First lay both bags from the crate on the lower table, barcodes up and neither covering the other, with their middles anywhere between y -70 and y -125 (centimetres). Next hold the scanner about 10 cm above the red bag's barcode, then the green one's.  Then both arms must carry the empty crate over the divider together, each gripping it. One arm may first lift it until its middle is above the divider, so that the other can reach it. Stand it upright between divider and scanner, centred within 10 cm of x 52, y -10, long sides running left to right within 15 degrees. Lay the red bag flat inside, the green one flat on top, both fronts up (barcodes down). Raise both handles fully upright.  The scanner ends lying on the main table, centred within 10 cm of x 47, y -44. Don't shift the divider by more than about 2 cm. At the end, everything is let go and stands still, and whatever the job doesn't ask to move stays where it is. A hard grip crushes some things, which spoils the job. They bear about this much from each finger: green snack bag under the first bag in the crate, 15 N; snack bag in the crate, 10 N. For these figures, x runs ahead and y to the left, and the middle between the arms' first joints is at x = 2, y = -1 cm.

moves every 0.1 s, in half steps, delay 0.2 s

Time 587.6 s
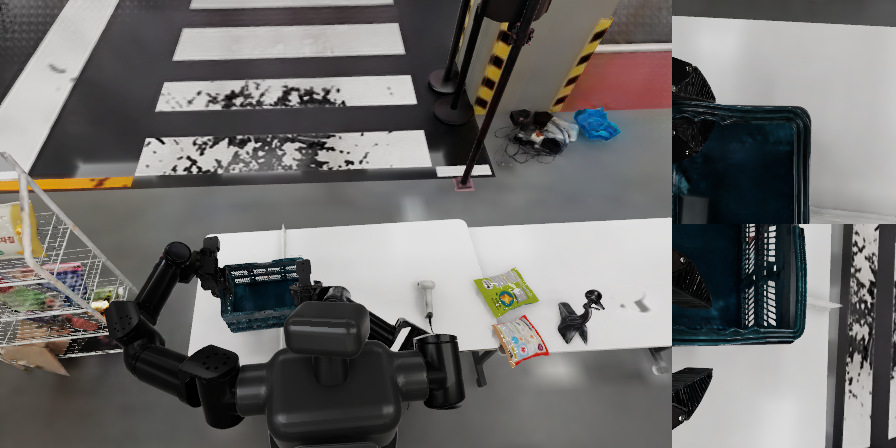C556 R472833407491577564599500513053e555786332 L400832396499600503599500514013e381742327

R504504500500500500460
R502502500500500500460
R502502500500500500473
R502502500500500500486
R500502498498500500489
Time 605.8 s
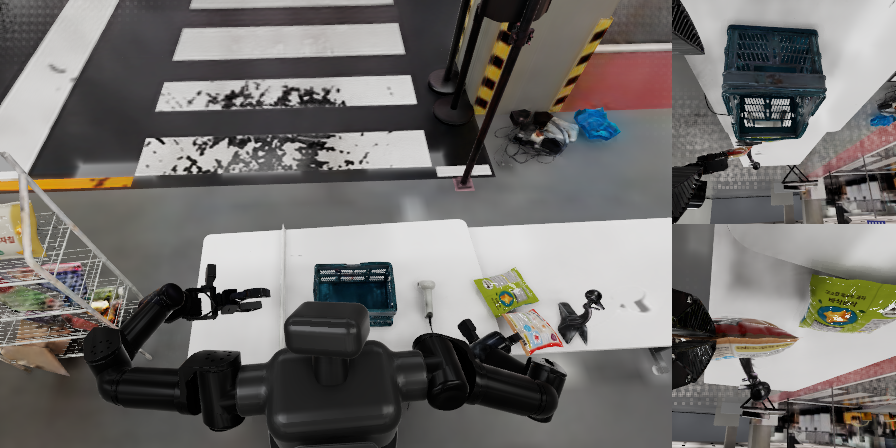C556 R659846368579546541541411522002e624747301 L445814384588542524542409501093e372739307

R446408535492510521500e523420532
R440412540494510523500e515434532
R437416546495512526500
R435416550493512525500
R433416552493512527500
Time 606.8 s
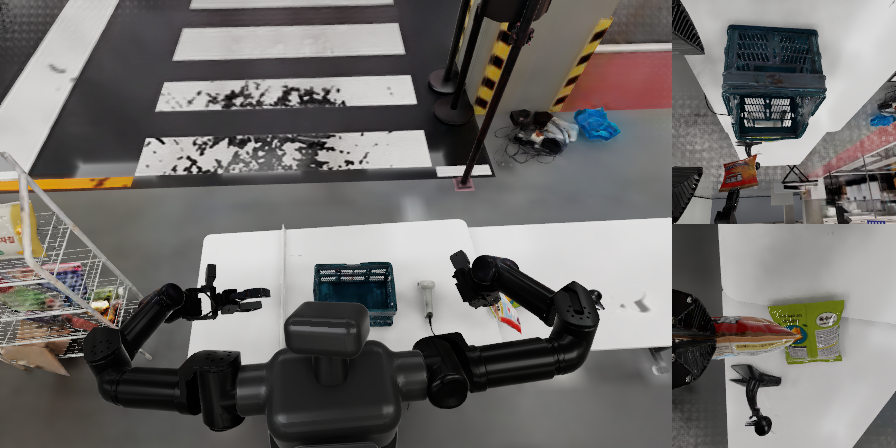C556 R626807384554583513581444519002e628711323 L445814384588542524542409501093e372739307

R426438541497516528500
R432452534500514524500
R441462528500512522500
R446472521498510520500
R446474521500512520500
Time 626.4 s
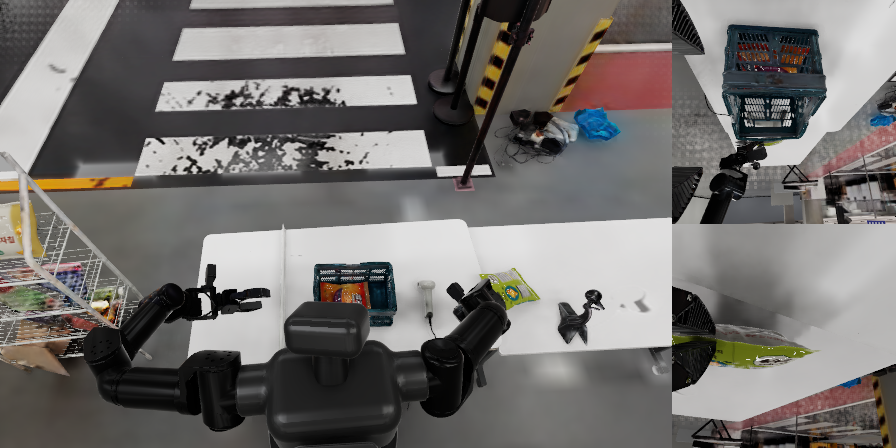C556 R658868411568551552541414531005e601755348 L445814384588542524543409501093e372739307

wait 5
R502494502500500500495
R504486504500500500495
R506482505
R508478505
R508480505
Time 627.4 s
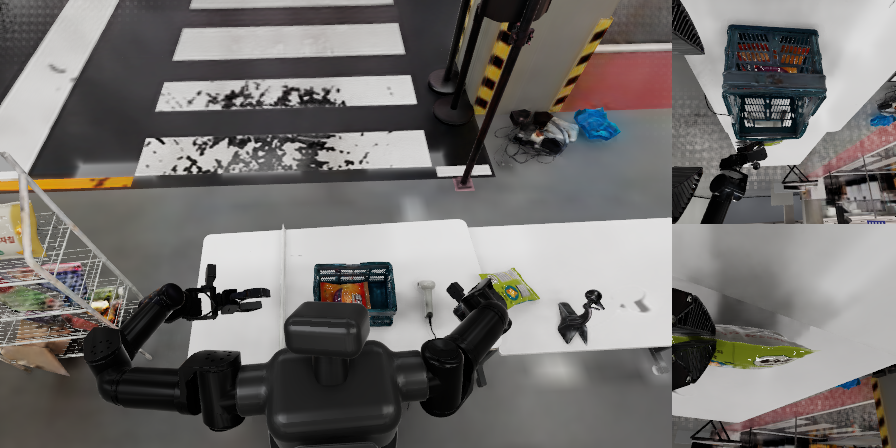C556 R658867411568552552541414531003e602753348 L445814384588542524543409501093e372739307

R508480505500500498506
R508480505
R508478505
R508474505
R508470503
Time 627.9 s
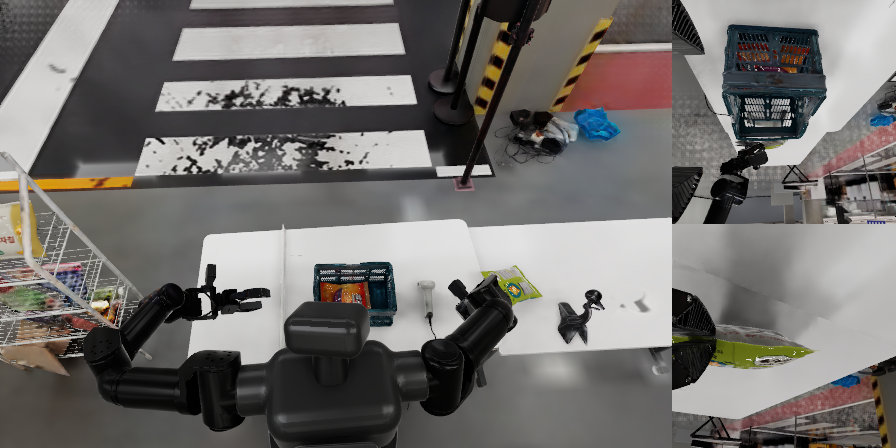C556 R659862412568551552541414531003e606748349 L445814384588542524543409501093e372739307

R506466503
R506464505
R504476504
R502490504
R502496500
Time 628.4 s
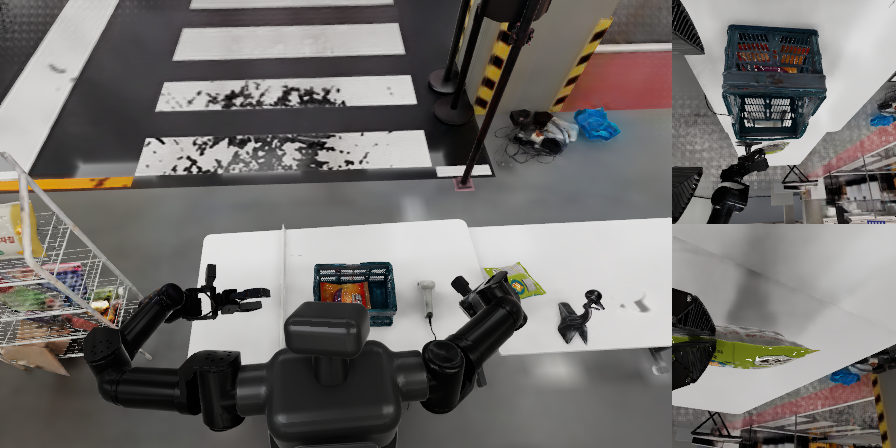C556 R660856413568551552541414531003e609744348 L445814384588542524543409501093e372739307

R502496500
hold
R504496500
hold
hold
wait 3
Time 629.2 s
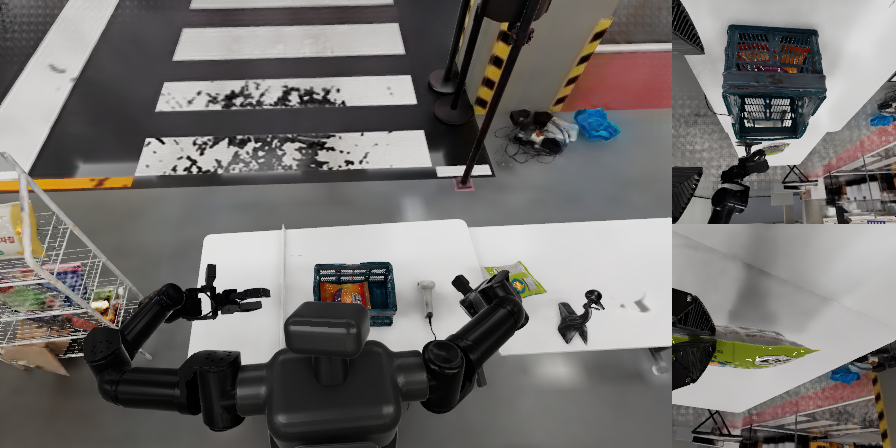C556 R661855413568551552541414531003e611740348 L445814384588542524543409501093e372739307

R498480498500502502500
R496460498
R482430498495506512500
R464412494488510521500
R454398499489512525500
R446396499489512527500
R442400492489514527500
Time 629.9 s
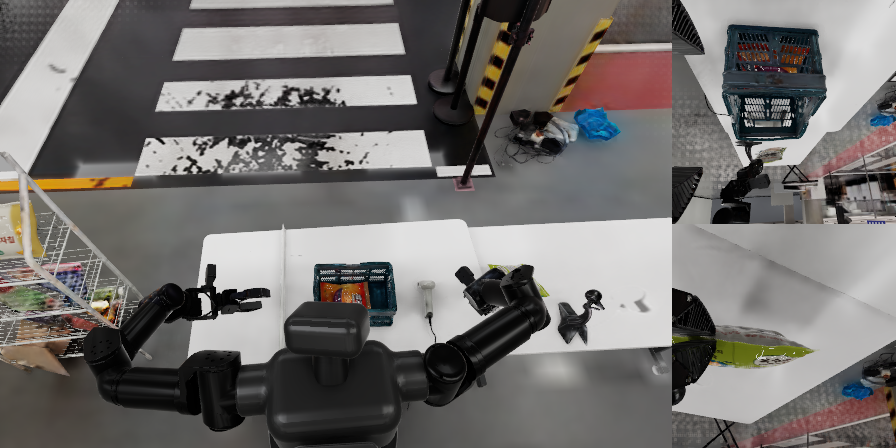C556 R656839409565562542552422535003e619727342 L445814384588542524543409501093e372739307

R437400492491514529500
R428402493493512531500
R429402489493514531500
R427402487493514531500
R427402487493514531500
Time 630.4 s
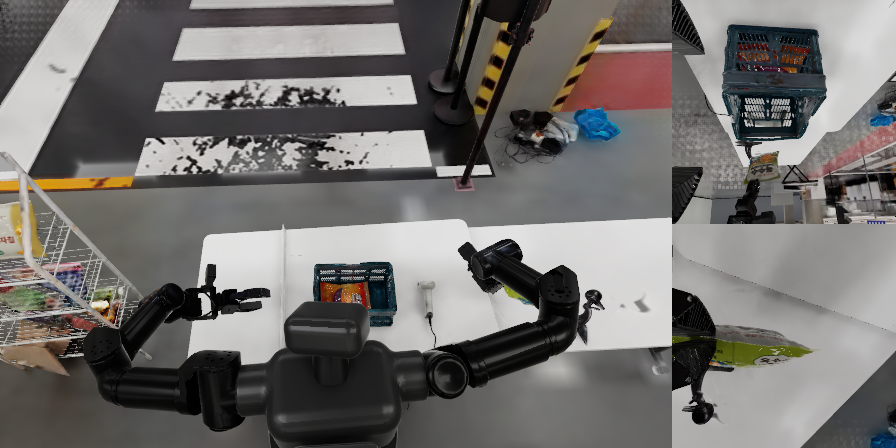C556 R641816402551582525574443535003e626714331 L445814384588542524543409501093e372739307

R429404485493514531500
R433404487491514529500
R433410489493516529500
R430418493493516531500
R428430497493516531500
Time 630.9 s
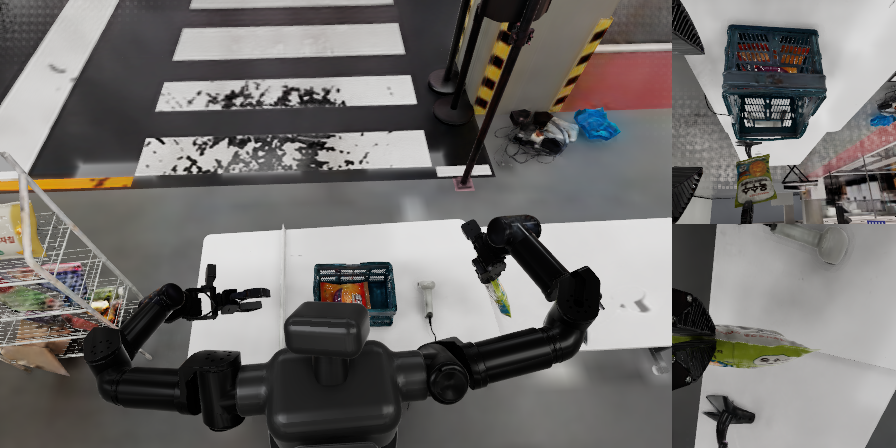C556 R622793396528595511591470529003e626708329 L445814384588542524543409501093e372739307

R426438501495516532500e487454511
R432452501495514528500e487456507
R439460504495514526500
R449472505496512522500
R445478509498512522500
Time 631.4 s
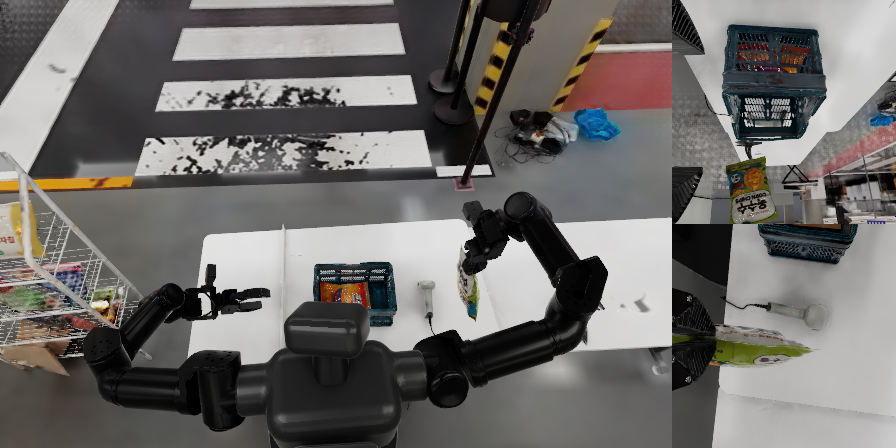C556 R603779395501600502598498517003e624700331 L445814384588542524543409501093e372739307

R435478510498512524500
R439482510498510522500e489476505
R439484512498510522500e489474505
R435484512498512524500
R439488510498512524500
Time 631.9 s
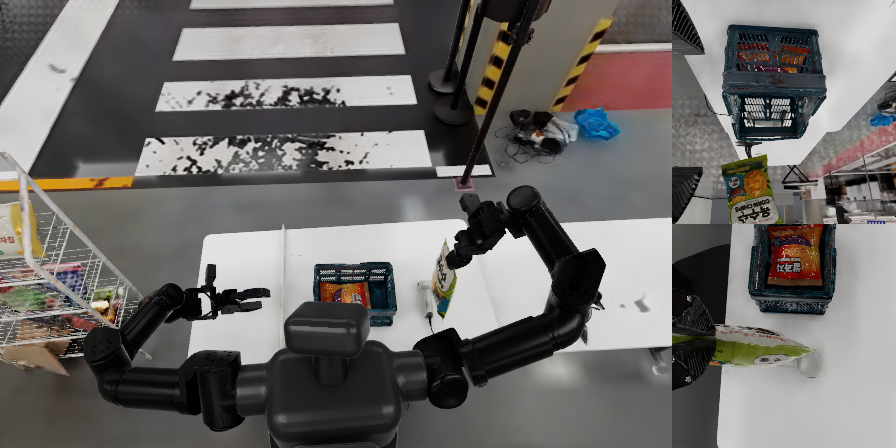C556 R587774397481598501598518508003e622696332 L445814384588542524543409501093e372739307

R439494510498512524500
R429498509497514526500e496490500
R439500506498512522500e496488500
R443502506498512522500
R431506509497514526500
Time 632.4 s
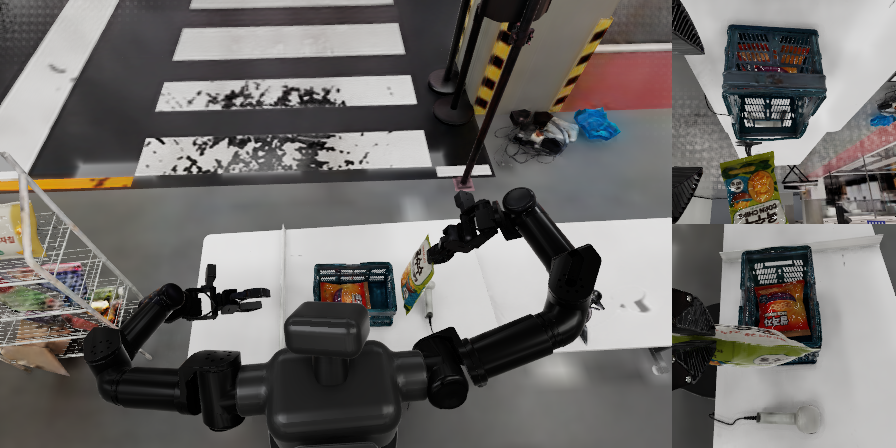C556 R571773399461592503592539496003e622695333 L445814384588542524543409501093e372739307

R441510502498512522500
R444516500498514522500
R433520505497518526500e507516493
R444518500496512522500e502506498
R448522499496512520500
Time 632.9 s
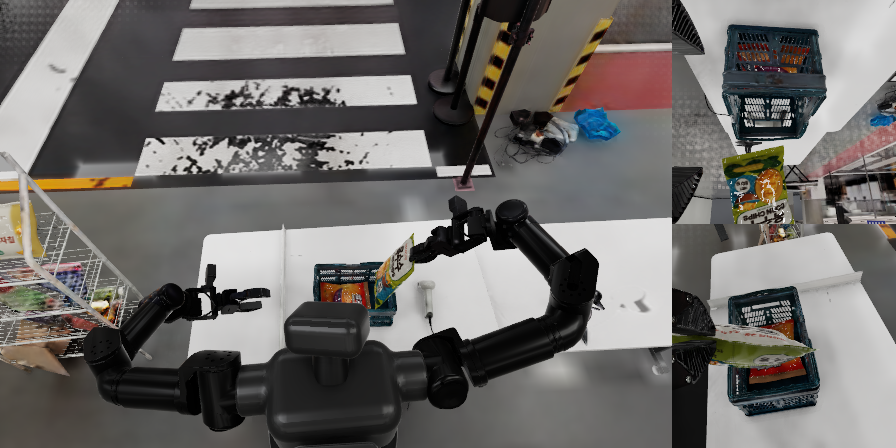C556 R556775402443582509580558484003e623698331 L445814384588542524543409501093e372739307

R443524504498516522500
R446524499496514522500
R468512497497508512500
R474510499499506510500
R472508503499508512500
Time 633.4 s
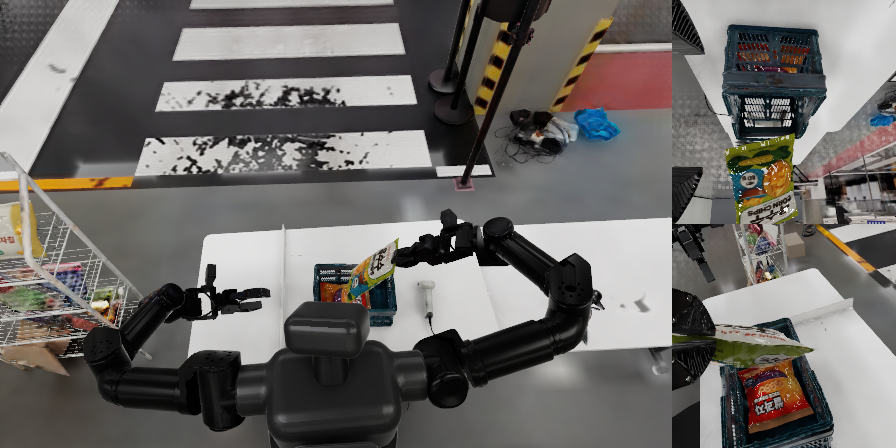C556 R545781402433573514569568475003e625703330 L445814384588542524543409501093e372739307

R474512499499508510500
R476508500499506510500
R480506500499504508500
R484506502499504506500
R482504502499504506500
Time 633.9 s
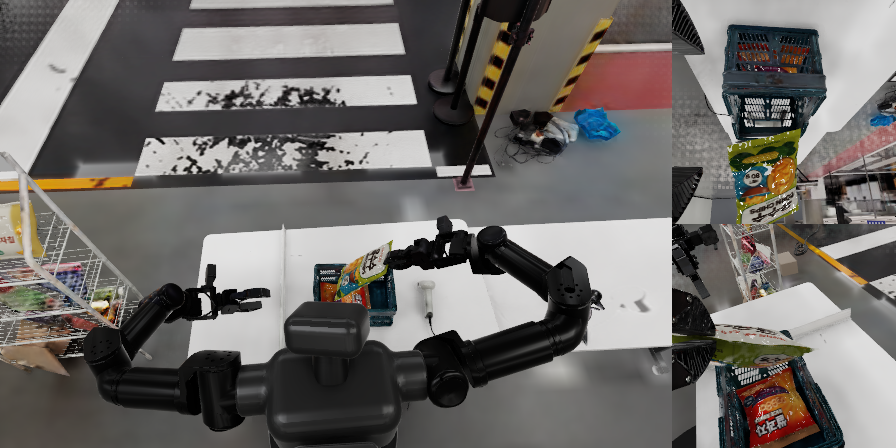C556 R539783403428568517562573470003e625705330 L445814384588542524543409501093e372739307

R484506500499504506500
R484504500499504506500
R488502501
R494498499
R496496502
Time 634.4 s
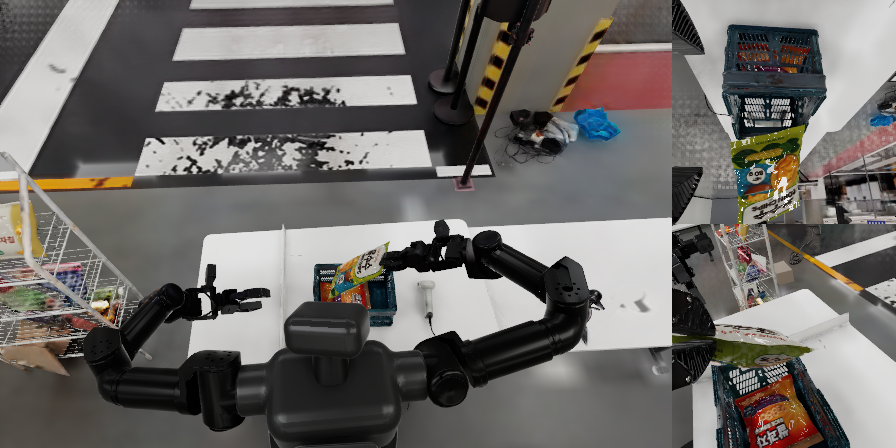C556 R536785403427565519558575468003e625706331 L445814384588542524543409501093e372739307

R498496502
R498496502
R496496502
R498496502
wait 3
R494522495496506498500
R489544491495514493500
R489564489493510493500
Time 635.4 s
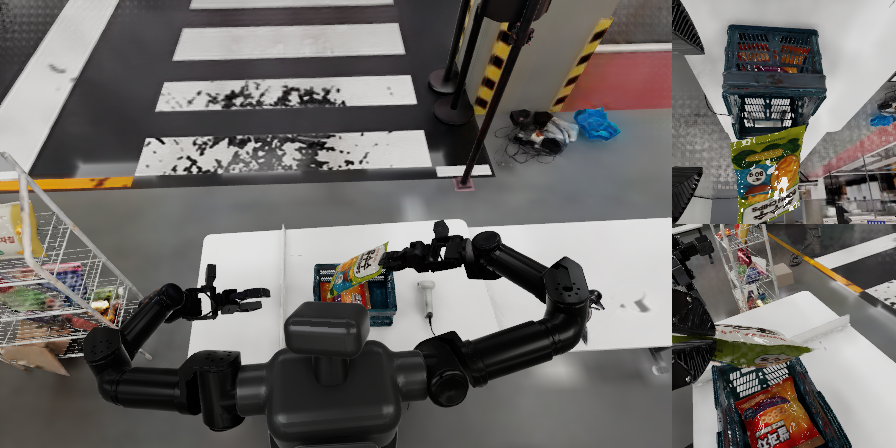C556 R536787404428566522557574466003e624706332 L445814384588542524543409501093e372739307

R491568493
R496574502
R498576502e482516538
R498576498502496500500e485528535
R498574496508492505500
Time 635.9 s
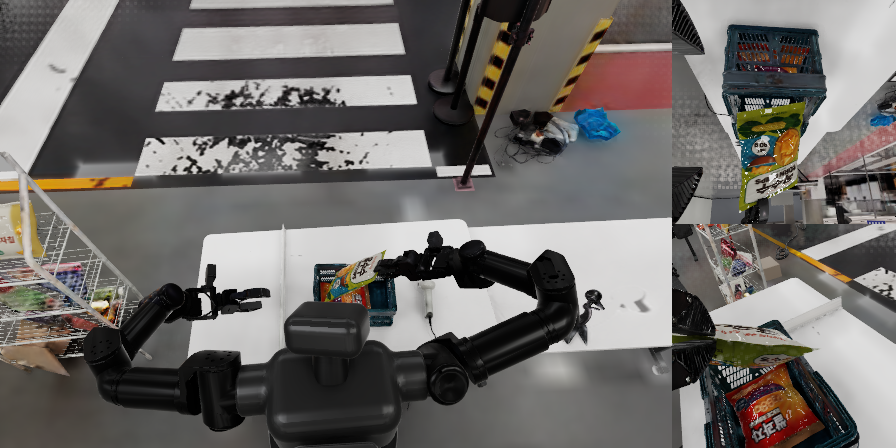C556 R533803404429567523557573463003e621708339 L445814384588542524543409501093e372739307

R499574494512488505500
R501576492513486507500
R501572492515484508500
R501570492514486505500
R501544494508492503500
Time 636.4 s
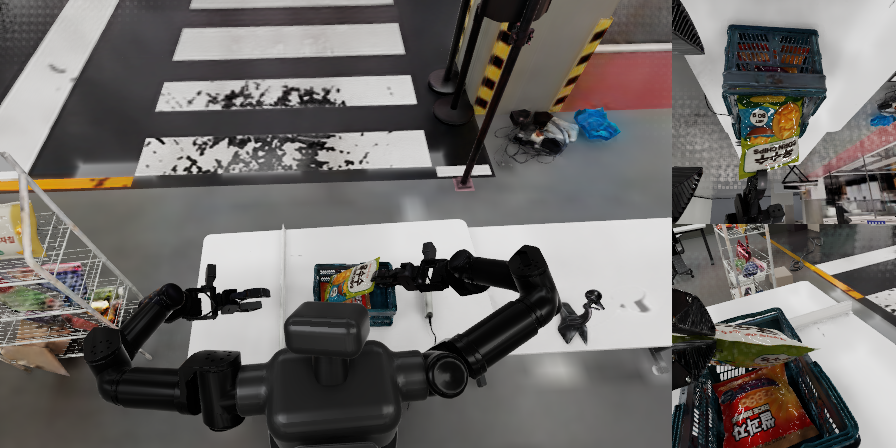C556 R532818403422559522555581479003e616714347 L445814384588542524543409501093e372739307

R498536496506492503500
R496534500512490503500
R498528498508494501500
R500526496506496501500
R496524500508494503500
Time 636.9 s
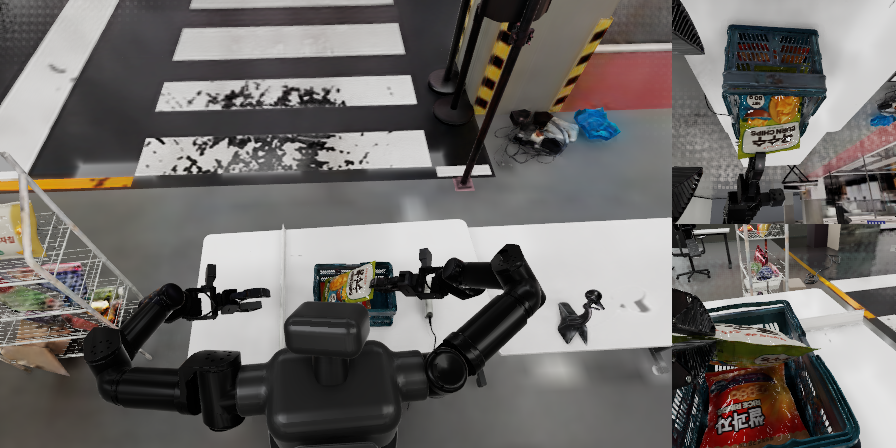C556 R531826402419554521553584489003e611720353 L445814384588542524543409501093e372739307

R496526498508492503500
R500516496504496500500
R500514498504496498500
R498514500506496501500
R498518498506496501500
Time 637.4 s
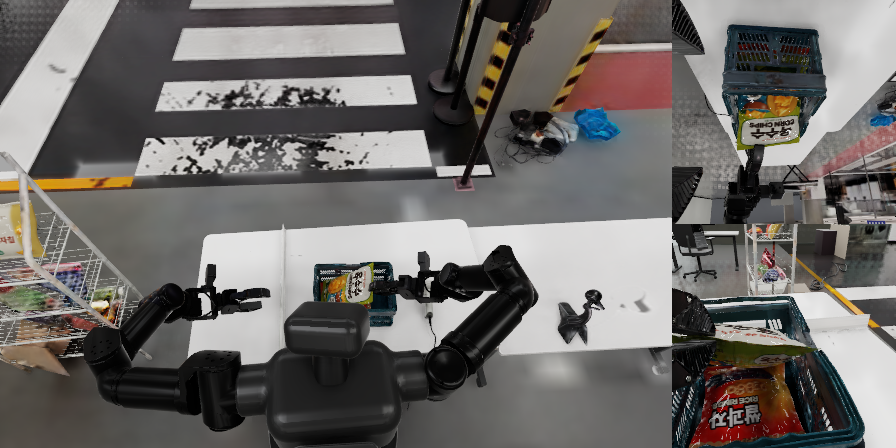C556 R530830402417551520552585496003e609724355 L445814384588542524543409501093e372739307

R498518498506496501500
R498516498504494500500
R498510498
R500506500
hold
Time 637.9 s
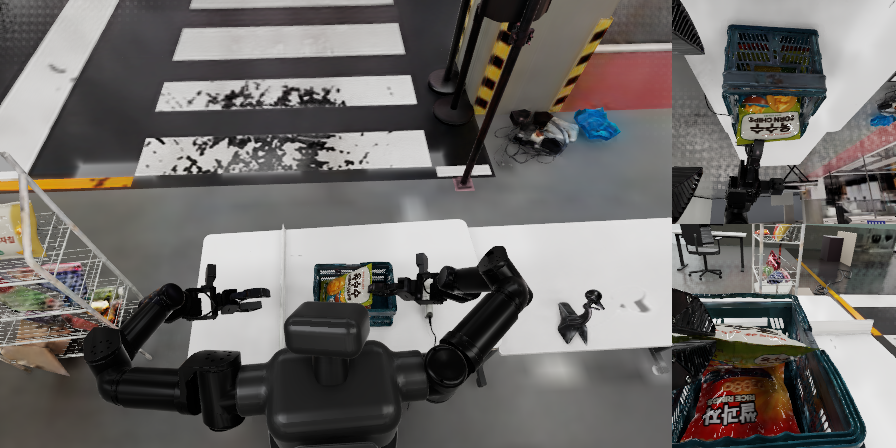C556 R530834402415550519551586501003e607726356 L445814384588542524543409501093e372739307

hold
hold
hold
R508512499501500488508 L511506507499500510495
R516522500502500476500 L523512516500500522495
R518524500503500474500 L534504521502500524495
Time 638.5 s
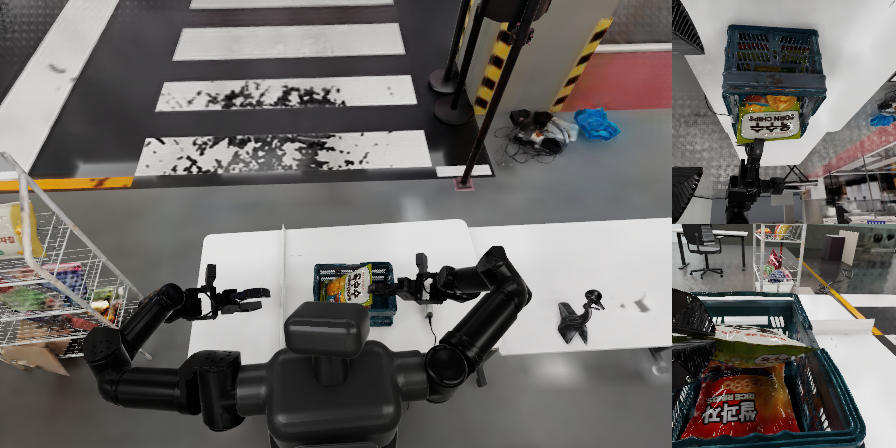C556 R530835402417553519554584501003e607726357 L445815384586545524546411503093e372739307

R518524500501500472500 L536504522502500522495
R518524498501500472500 L536506520502502522495
R514520499500500476500 L536506520502502524495
R508512499499500486514 L536506522502500524495
R500502498500500496512 L536506520502500522495
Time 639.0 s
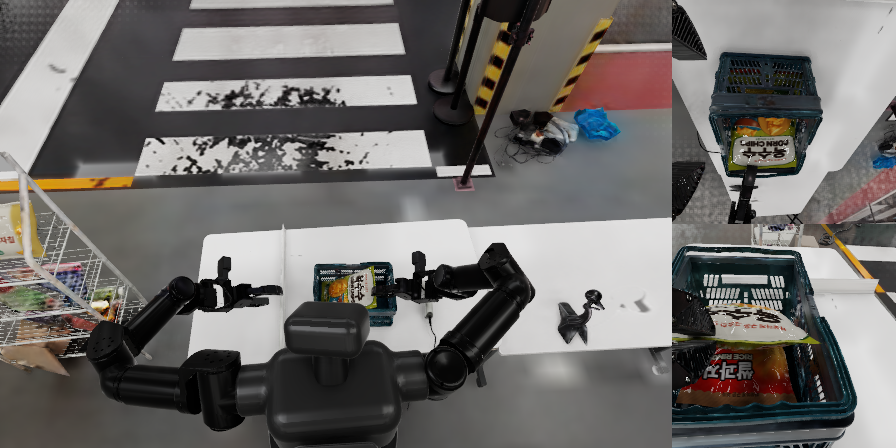C556 R534841402432571520572569502004e607722357 L452819389573564524566425503085e373740311

R498494498500500500509 L534506519500502522495
R498490498 L534508517500502524495
R510480497 L534508519502500524495
R521472494 L536508518502502524495
R533460493501500494520 L536508518500502524495
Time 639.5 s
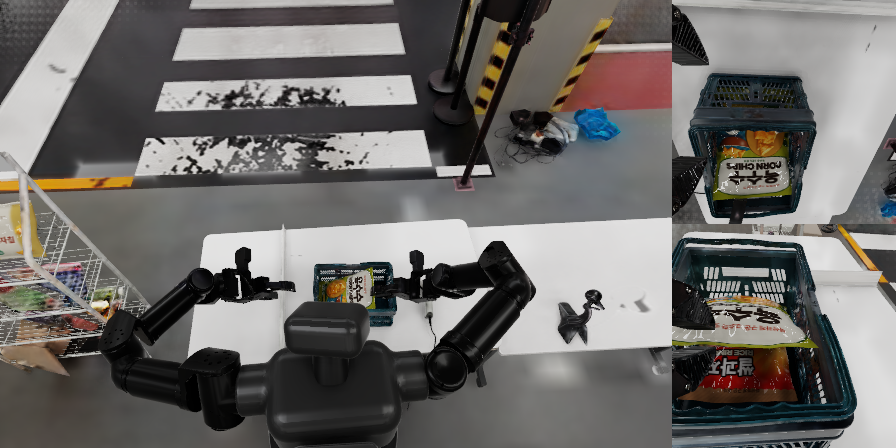C556 R534839402433571520573568503015e608719356 L460822395556579524581442503078e377744318

R537448496501500490521 L536508520500500524495
R532458505502502480516 L534510519500500524495
R527476515503502470506e512470485 L536510518500502522495
R521488514503500466500 L534510519502500524495e544530541
R518490518504500464500 L532510519502500524495e548530541
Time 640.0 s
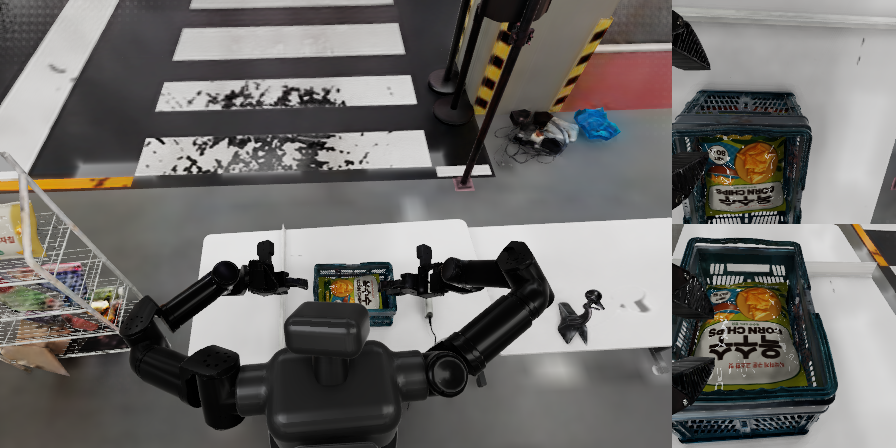C556 R543831402445581520583556502035e613712351 L467825399536590524593462503071e385749328

R516494520504498462500 L534510519500500522495
R516496520504498462500 L530512521500500524495
R507498511502500480500 L519506514501500514495
R505498509502500482500 L517506510501500512495
R517502510502500476500 L511510515500498518495
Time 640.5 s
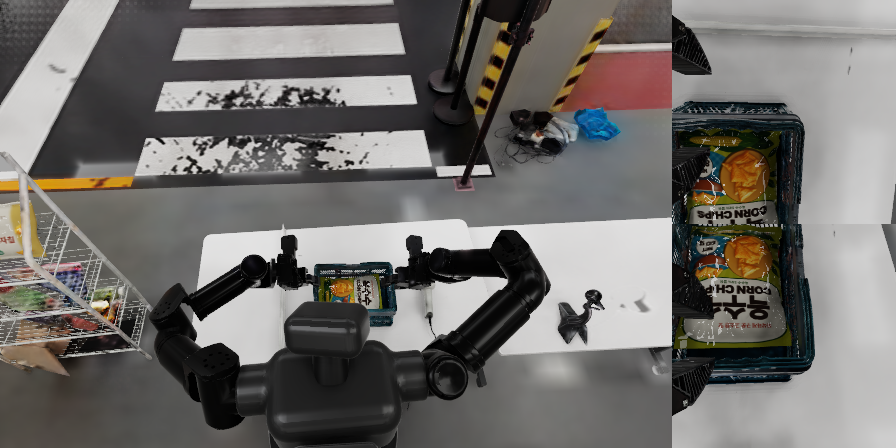C556 R547830406471593523596529504035e608706355 L475828403518595524598481502064e397754339

R509498511502498476500 L523508510499502514495
R505498507501500486500 L511504509499500508495
R504498504501500490500 L505504509501500508495
R510502505501502486500 L509504507501500510495
R507500507502500484500 L513504507499500510495
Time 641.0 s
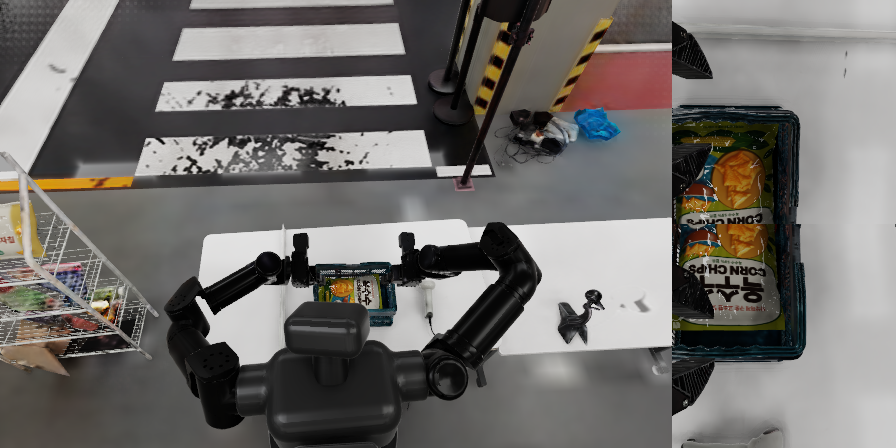C556 R551831408487596524599513504035e603704359 L477830406507597524600492503057e404755344

R506502505499500486500 L511504509499500510495e524486524
R508502505499500486500 L509504509501500510495e522482526
R507502507501500490500 L505502507501500508495
L504502502500500502495
L500500502500500500495
